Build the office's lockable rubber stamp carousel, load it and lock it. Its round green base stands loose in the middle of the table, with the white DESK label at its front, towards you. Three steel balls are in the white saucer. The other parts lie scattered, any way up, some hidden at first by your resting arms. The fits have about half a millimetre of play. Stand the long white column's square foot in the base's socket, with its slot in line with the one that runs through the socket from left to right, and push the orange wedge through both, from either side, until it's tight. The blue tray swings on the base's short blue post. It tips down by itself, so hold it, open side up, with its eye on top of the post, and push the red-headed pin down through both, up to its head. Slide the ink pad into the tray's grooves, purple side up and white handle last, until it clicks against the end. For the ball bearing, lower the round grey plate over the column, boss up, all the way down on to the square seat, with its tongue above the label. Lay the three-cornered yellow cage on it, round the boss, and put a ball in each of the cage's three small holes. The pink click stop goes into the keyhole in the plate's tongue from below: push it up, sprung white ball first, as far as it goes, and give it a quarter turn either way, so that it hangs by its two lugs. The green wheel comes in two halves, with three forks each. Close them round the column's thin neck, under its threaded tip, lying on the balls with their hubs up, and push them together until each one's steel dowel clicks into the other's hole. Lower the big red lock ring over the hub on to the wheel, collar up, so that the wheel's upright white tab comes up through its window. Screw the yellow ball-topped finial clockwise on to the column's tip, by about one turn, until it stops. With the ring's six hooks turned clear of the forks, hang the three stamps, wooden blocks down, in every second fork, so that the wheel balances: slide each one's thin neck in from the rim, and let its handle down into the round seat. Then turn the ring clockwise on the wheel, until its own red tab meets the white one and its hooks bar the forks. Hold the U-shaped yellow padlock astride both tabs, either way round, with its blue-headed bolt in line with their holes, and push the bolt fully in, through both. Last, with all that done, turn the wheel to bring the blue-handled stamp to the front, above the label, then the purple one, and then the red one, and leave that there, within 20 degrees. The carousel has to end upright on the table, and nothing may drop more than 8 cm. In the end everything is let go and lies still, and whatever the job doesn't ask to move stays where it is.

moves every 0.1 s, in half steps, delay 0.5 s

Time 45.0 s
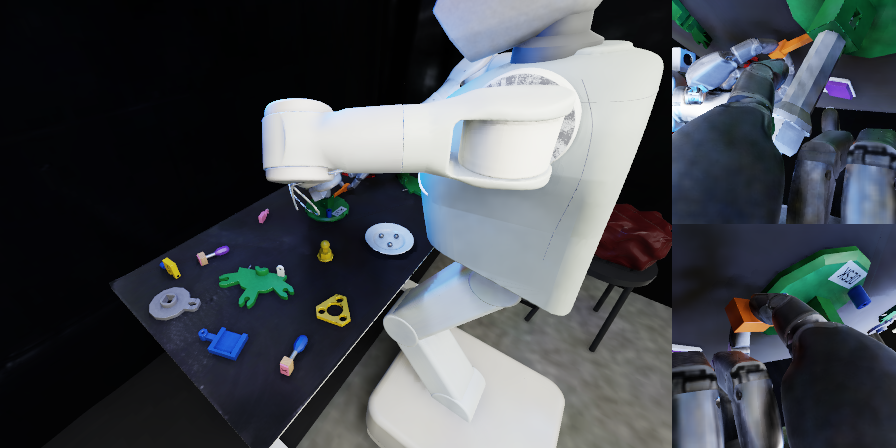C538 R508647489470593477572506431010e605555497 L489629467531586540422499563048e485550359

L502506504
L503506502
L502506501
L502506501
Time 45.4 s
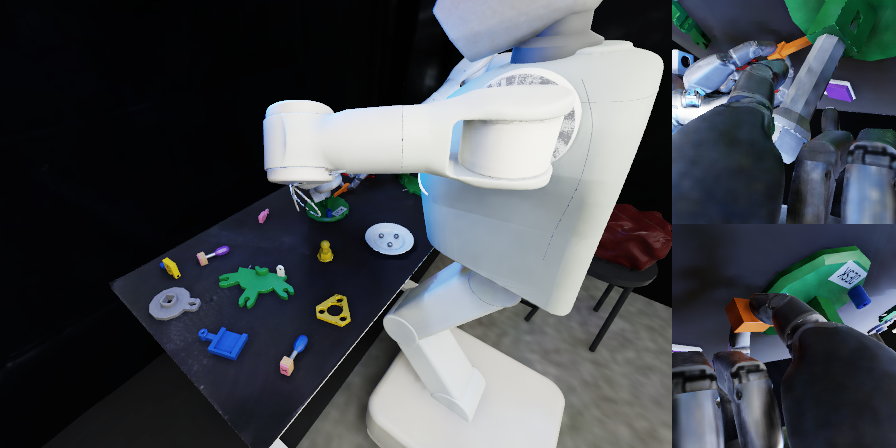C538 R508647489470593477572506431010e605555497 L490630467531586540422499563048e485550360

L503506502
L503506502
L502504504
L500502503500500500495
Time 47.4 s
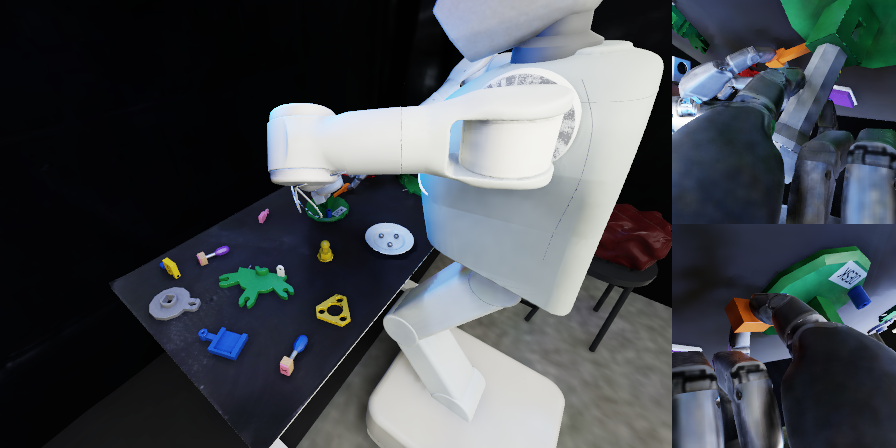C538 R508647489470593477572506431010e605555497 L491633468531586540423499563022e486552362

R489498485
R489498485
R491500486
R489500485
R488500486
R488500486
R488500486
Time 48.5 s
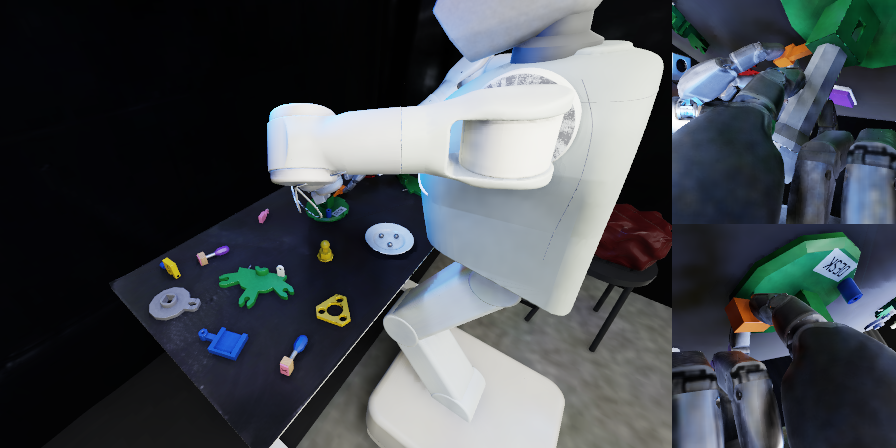C538 R503646484469592475571505430010e602556496 L491633468531586540423499563022e486552362

R495500494
R494500491
R494500491
R493500492
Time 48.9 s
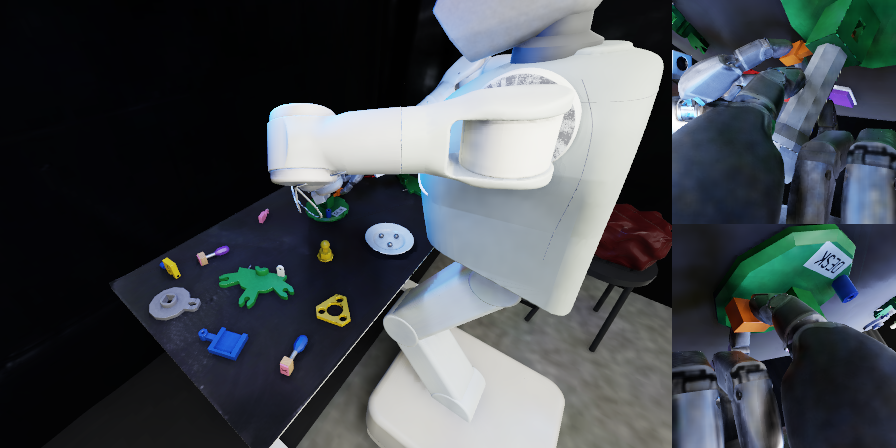C538 R501646481469592475571505430010e600556495 L491633468531586540422499563022e486552362

R492500491
R493500492
R496500495
R496500495
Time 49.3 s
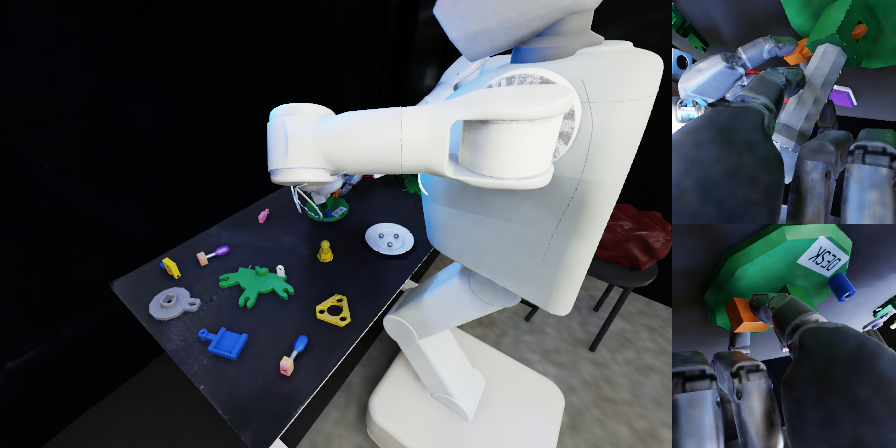C538 R499646479469592476571505430010e598556494 L491633468531586540422499563022e486552362

R495500494
R496500495
R496500495e490492497
R496500492e488492496
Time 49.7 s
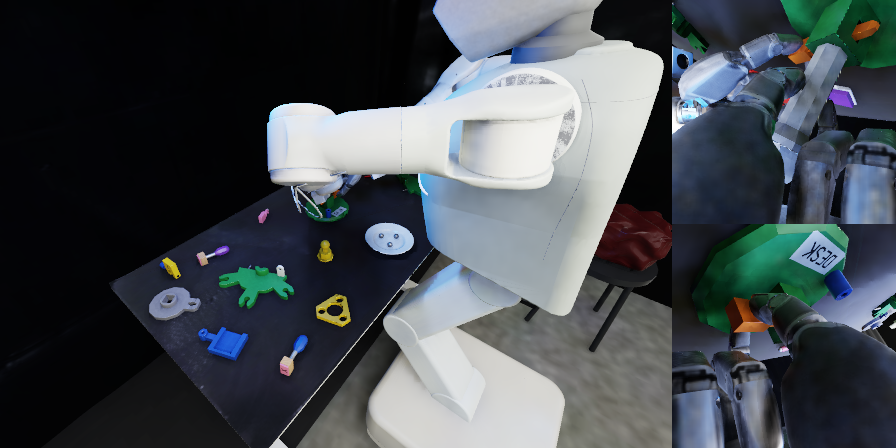C538 R498646477469592476571505430009e597557493 L491633468531586540422499563022e486552362

R494500491
R494498491
R494498491
R494498491
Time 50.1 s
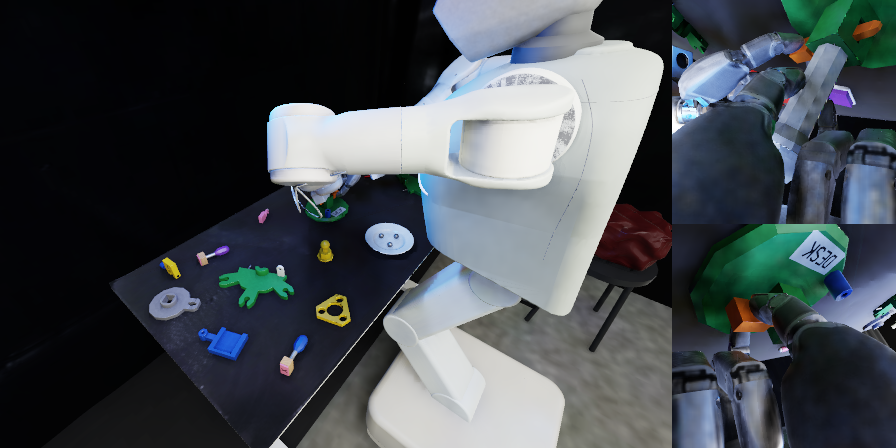C538 R497646477469592476571505430009e596557493 L490633468531586540422498563022e486552362

R494498488
R494498488
R493498485 L504500501
R500500500500500500494 L504500501
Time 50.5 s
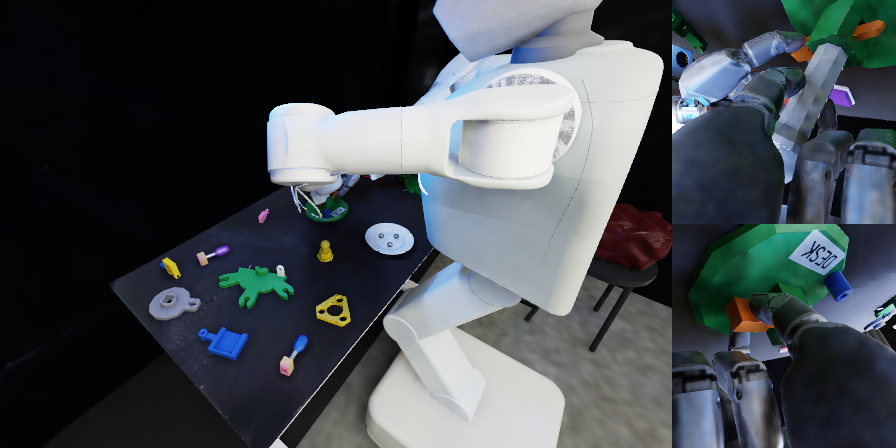C538 R497646476469592476571505429009e595556493 L490633468530586540422498563022e486552362

R500500500 L507500500
R498500496 L507500500
L506500502
R500500497500500500514 L504500501
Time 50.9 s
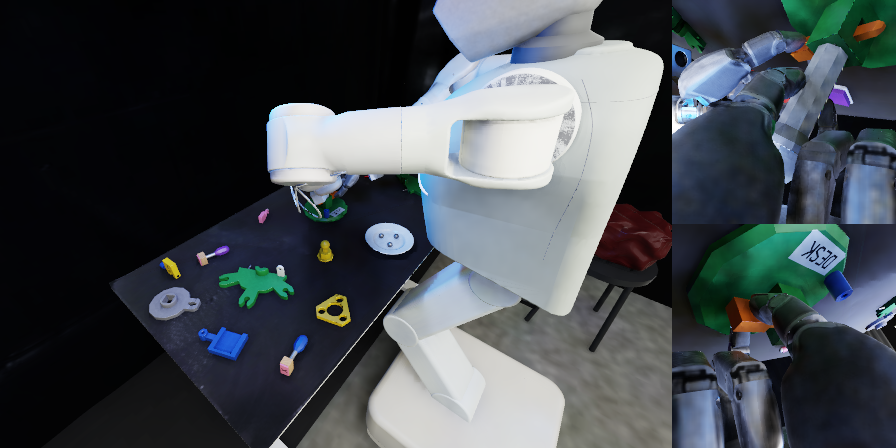C538 R496646476469592477570505429009e594556492 L490633468530587540422498562022e486552362

R500500497500500500506 L503500500
R500500497500500500514 L503500500
R500500497500500500510 L498500499500498500500
R501488498500500500505 L497500500500498500514
R501476498 L497500500500500500508
R502472501
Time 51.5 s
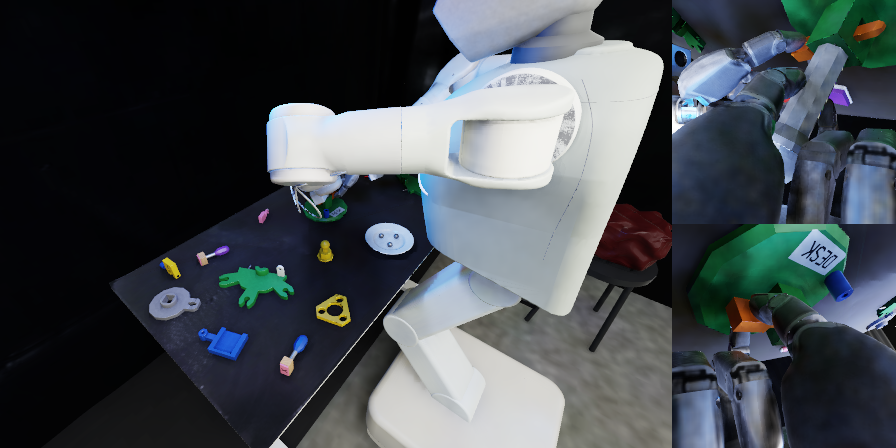C538 R496646476469592477570505429011e594556492 L490633468530587540422498563022e486552362

R501472498
R509476502 L497500498500498500513
R516478505e508470509 L496500495500498500513
R520480507500498497500e511468508 L496500495500500500507
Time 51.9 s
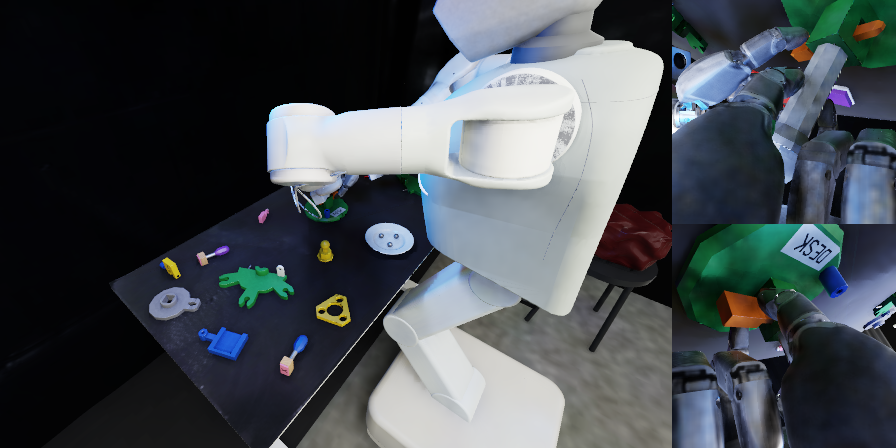C538 R496645475469592477570505429020e594555493 L490633468531586540422498563024e486552362

R518478506 L494498495
R521480505 L494498495
R516484505 L496500495
R515486506500498500507 L496500492
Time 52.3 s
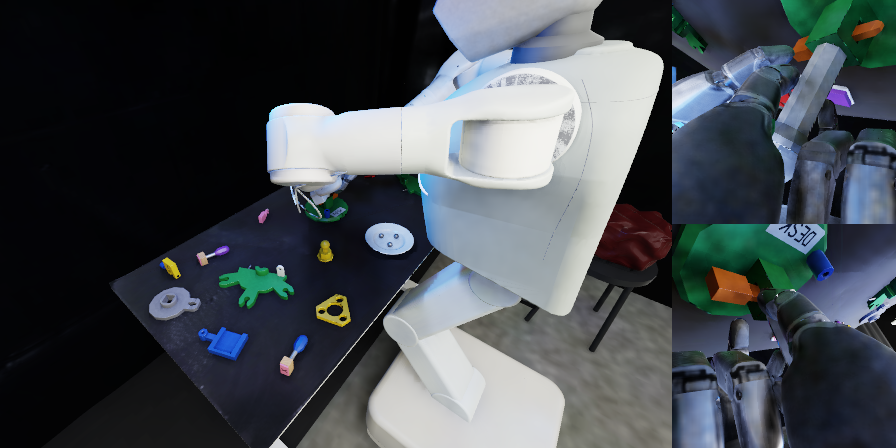C538 R497639475469592476570505429020e596551494 L490633468531586540422498563033e486552362

R522486507500498500507 L493498490
R524486508 L491498488
R524486508e514474505 L491500488
R524486508500498497500e514472505 L491500488
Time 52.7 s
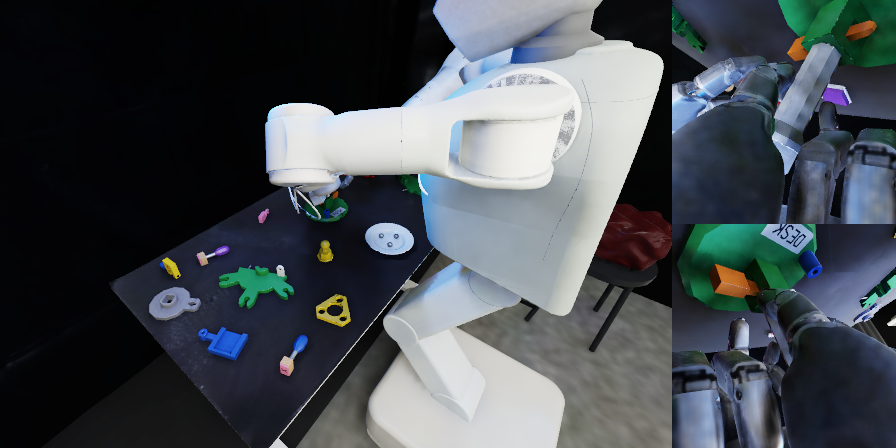C538 R501635476470592476571504430020e600546496 L489633467531586540422499563036e485552361

R522484507 L493498490
R524486508 L493498490499498502500
R524486508 L491498488
R524486508501498498500 L491496488500498500518
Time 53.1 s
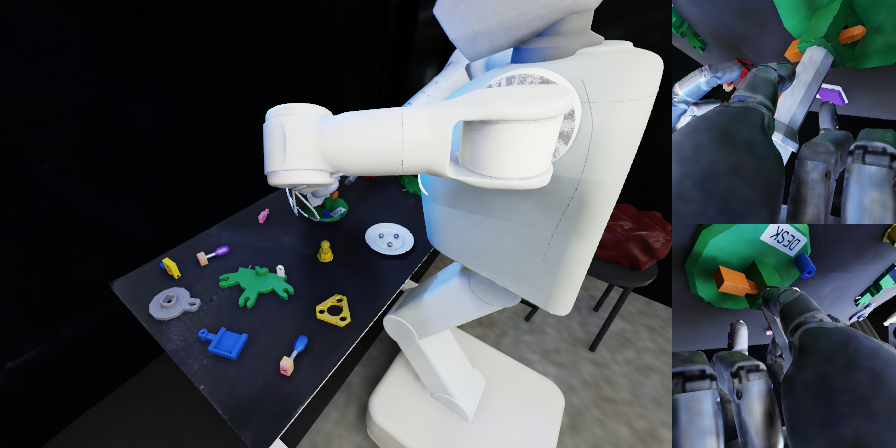C538 R505632477470592475572504430026e604543498 L488632465531586540422499563036e485551359

R524486508 L491494488500496500518
R524484505500498500500 L492494487498494499510
R524486505 L494494488498494499500
R524486508498498499500e522480501 L494494488497494500500
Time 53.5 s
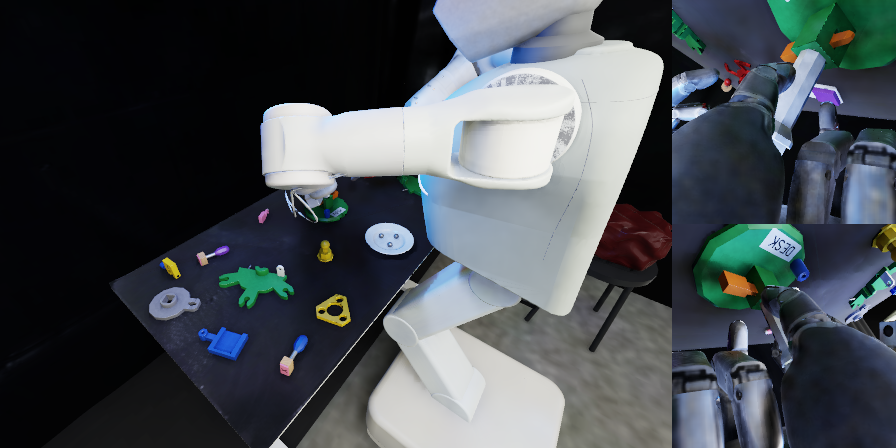C538 R510628478471592474572503431026e608539499 L486632463530587540422499562036e484551357

R524486508e520478500 L492494487497494500500
R522484507 L492494487500494500500
R524486505501498498500 L494494488500494500500
R514492505 L496496492
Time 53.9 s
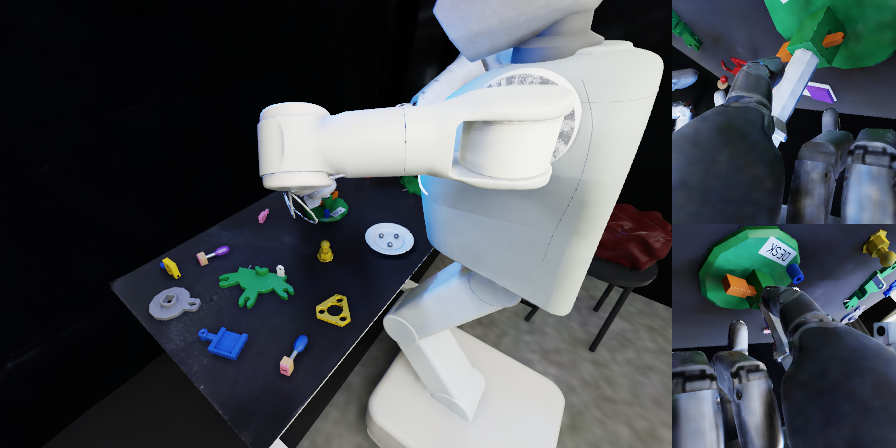C538 R515625479472592474573503432026e614536500 L485631460529587540420499560054e484550354

R512492504500500500508 L496496492498496499523
R516490505498498499508 L496494492498494499523
R518490506 L496494492497494500512
R516492505 L496494492
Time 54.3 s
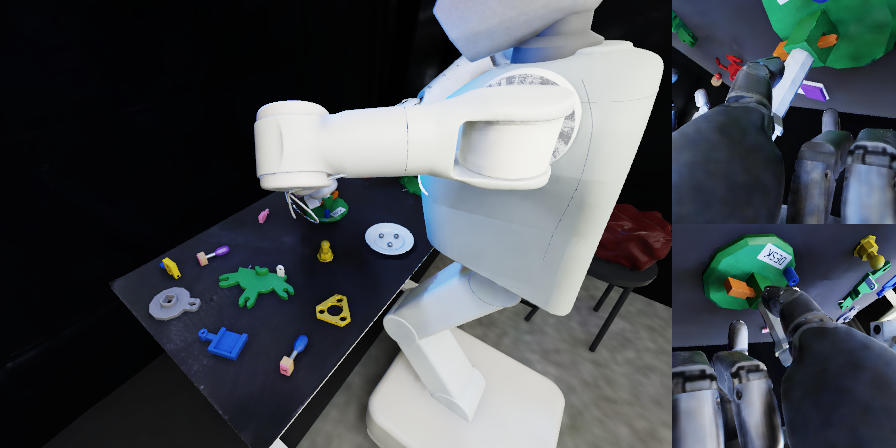C538 R520622480473592473574502433026e618533500 L484630458528587540417500556054e484548352

R515492503 L496494492498496499500
R513492502 L496496492498494499500
R510494503 L498496493
R510494503 L496496495500496500500e499484504
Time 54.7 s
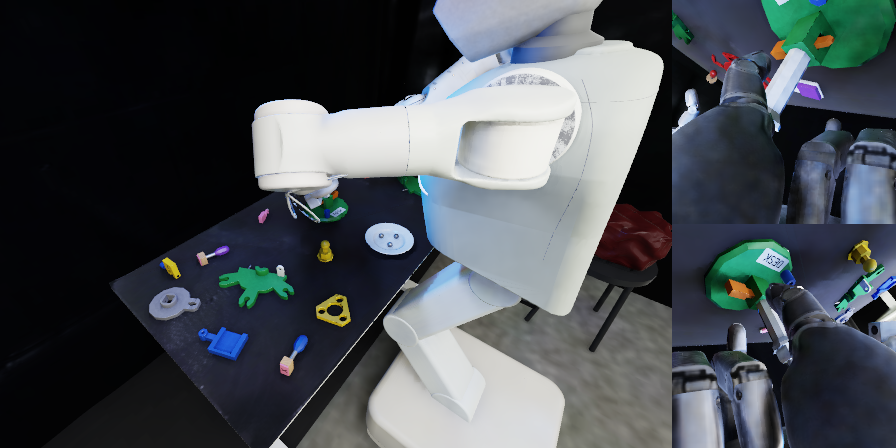C538 R523620481474592472575502434033e622532500 L483629456527588540415501553075e483547351

R510494503 L496496495e498482506
R509496502 L500496497
R508496503501498498500 L498498496500498500500
R508496503 L498496496498496499500
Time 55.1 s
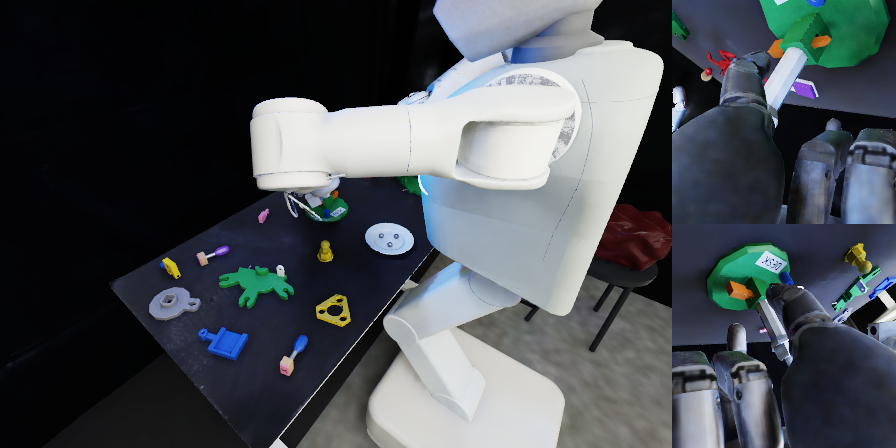C538 R526618482474592472575501434033e626531500 L482628455526588540414502551076e483546349

R506498502 L498496496
R507498500 L498498496
R507496500 L498498496499498502500
R506496502 L498498496e500484507
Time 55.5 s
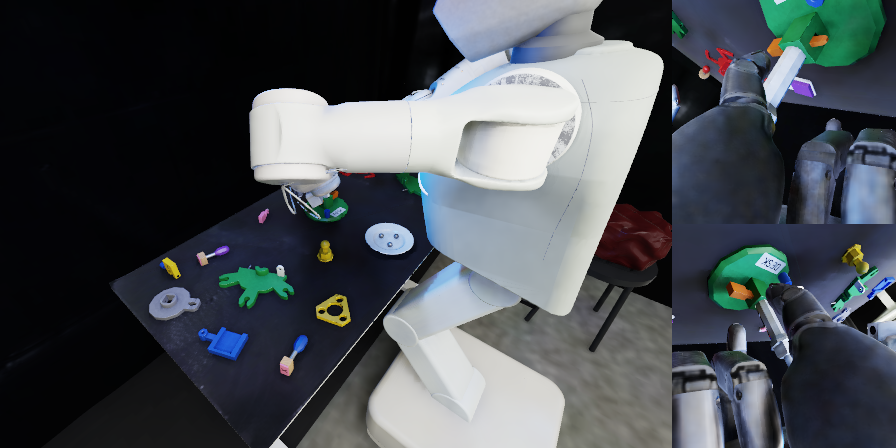C538 R528617482474592472575501434033e629531500 L482627454525588540413502549076e483544350

R506498502 L497498498500498500500e501484508
R509498502 L500496500
R509496502 L500496497500498500500
R506496502 L498496496
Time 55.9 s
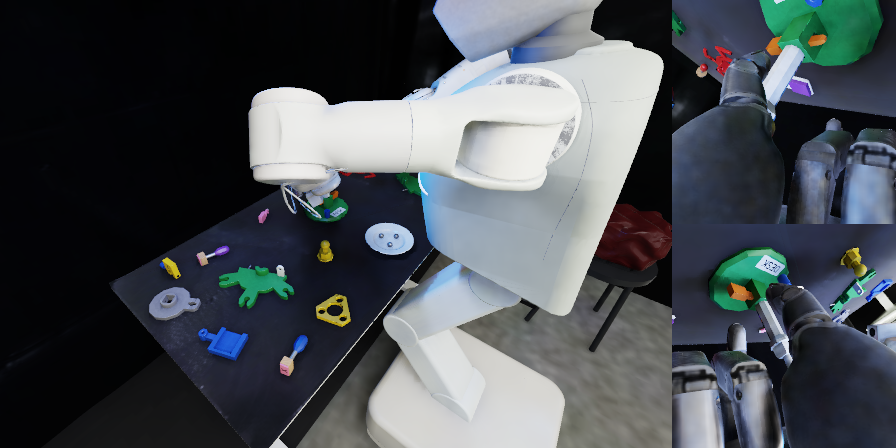C538 R529616482474593472575501434033e630530499 L482627453525588540412503548076e483543349

R506496502498498499500 L498498496500496500500
R504498501 Le500490507
Le501490508
hold
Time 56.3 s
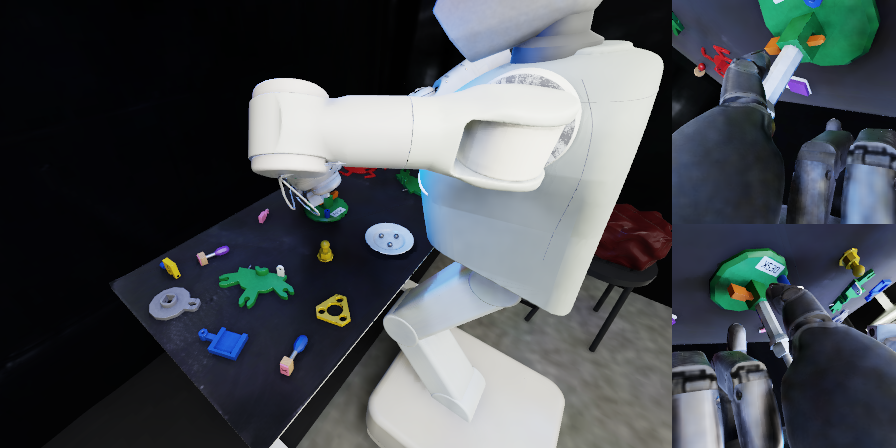C538 R530616483474593472575501434033e632530499 L482626452524588540412503547076e483541350

hold
hold
hold
hold
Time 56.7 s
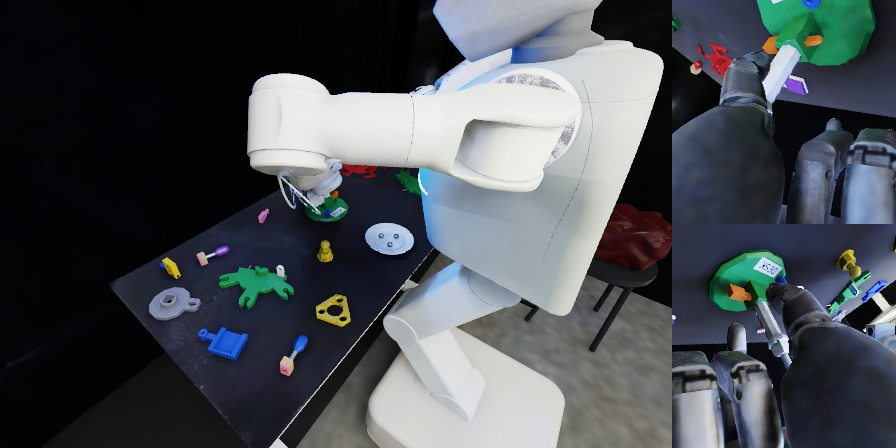C538 R531615483475592471576501435033e633530499 L481626452523588540411503545076e483540350

hold
hold
L500500497498498499500e500494500
L499504482496492495500e502482501
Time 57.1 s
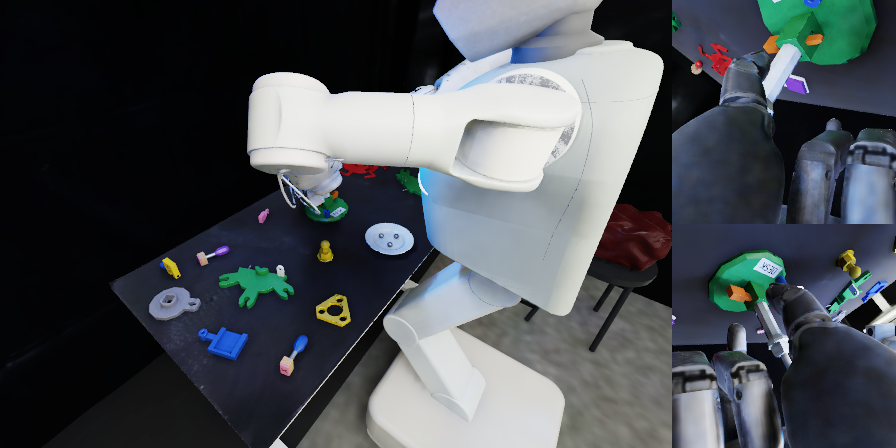C538 R531615483475593471576500435033e633530499 L481626452523588540411503545076e483540350

L492506460493482492500e502464501
L482508437487472491500e504448501
L467510416484464491500e507438498
L455508395483454493500e512432494
L445502375481446496500e517428490
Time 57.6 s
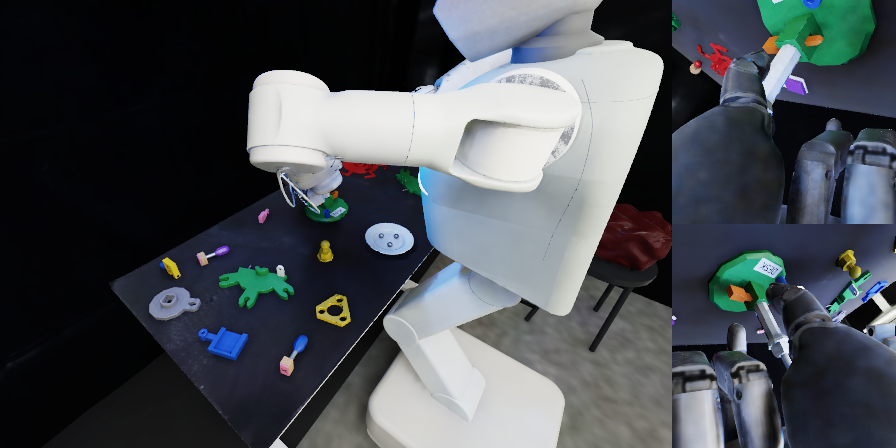C538 R531615483475593471576500435033e633530499 L481626451524589540410504543076e483538350

L440496362480442497500e519430487
L443488361482444501500e522436484
L452484373483448503500e521446485
L466486398488458503500e517460487
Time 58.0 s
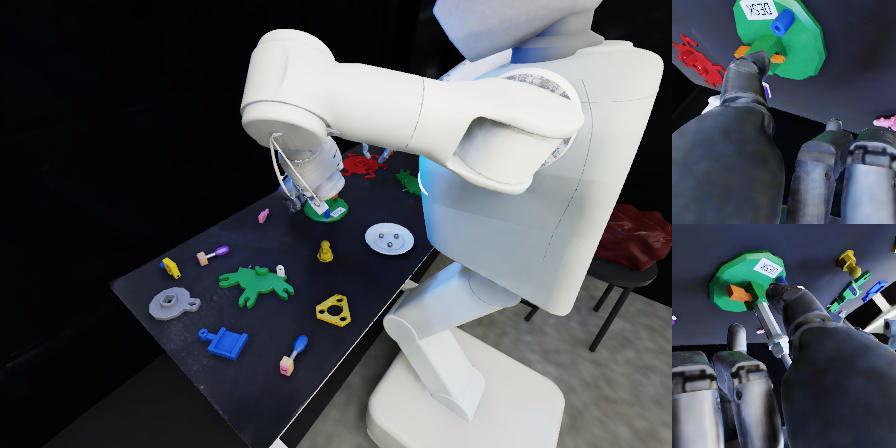C538 R531615483475593471576500435033e633530499 L476629435521591537403514520076e484528350

L482490437493476502500e512476491
L493494475497490500500e505490496
L498498496
hold
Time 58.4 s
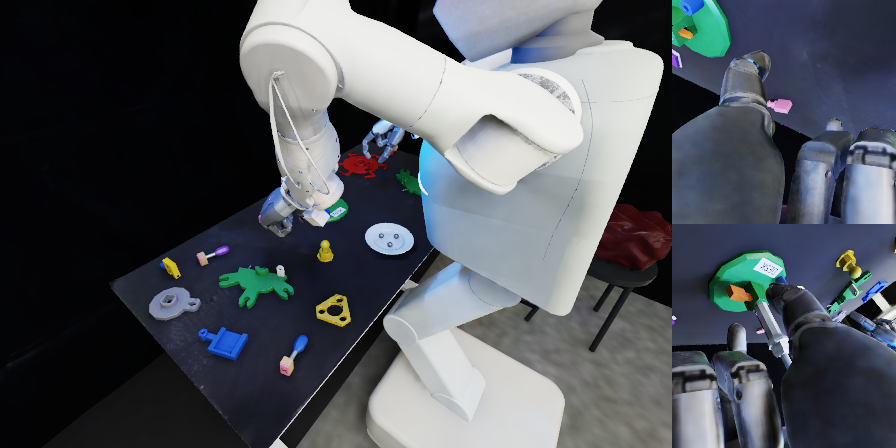C538 R531615483475593471576500435033e633530499 L465628406508595530404515477076e488514347

hold
hold
L492506484497494498500e500502500
L473526448491478496500e495508504
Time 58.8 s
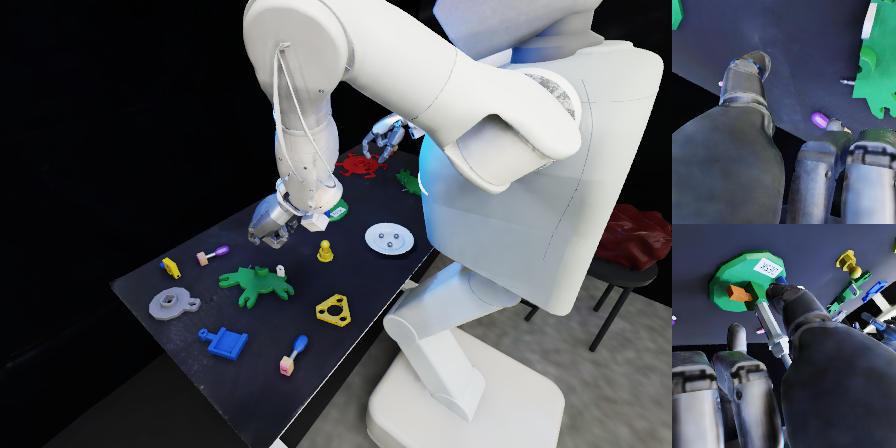C538 R531615483475593471576500435033e633530499 L462626395503596526408513462076e490509346

L455548405483460493500e490520510
L447558369478446489500e488526513
L447558349477438488500e488530513
L450550345478436493500e487534515
L457538352480440497500e489534515
L465524372486448499500e492530511
